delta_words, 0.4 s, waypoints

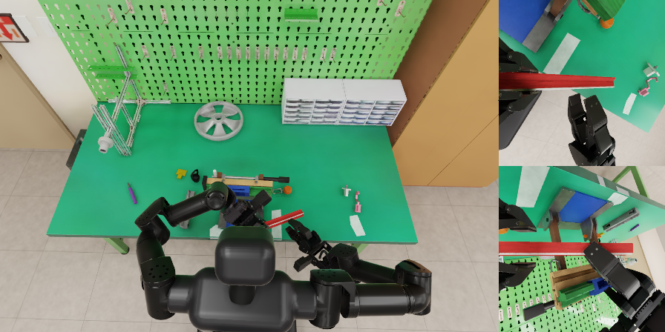R 172 1261 498, -66 17 73, 9 -95 30, 44. L 61 1242 489, 56 82 8, 45 -22 -87, 25. Camera 1428, 0 84 54, 100 0 0

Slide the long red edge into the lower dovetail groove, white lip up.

R left 28 down 5 away 35 tipaway 1 open 1 L right 0 close 13
